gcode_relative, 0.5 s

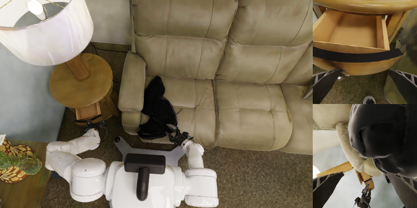R 346 -101 -9, 63 73 -28, -43 2 -90, 86. L 375 433 -58, 67 23 -70, 40 -91 8, 86. Camera 18 -29 1310, 37 1 -93, 7 -100 2

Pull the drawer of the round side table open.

T2 G91 G1 X-19.9 Y-7.2 Z0.1
